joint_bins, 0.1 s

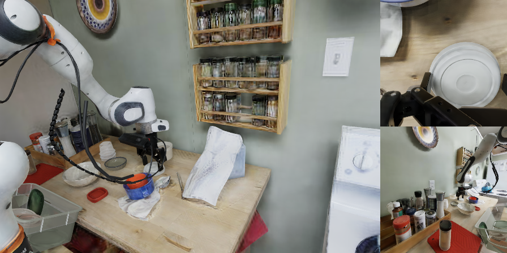R joints 37 27 -33 -126 26 146 -11, 542 31 15, -1 0 -100, 9 100 0, 88. Camera -65 -592 522, 77 52 -37, 53 -84 -9

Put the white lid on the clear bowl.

129 128 127 128 129 128 128 255
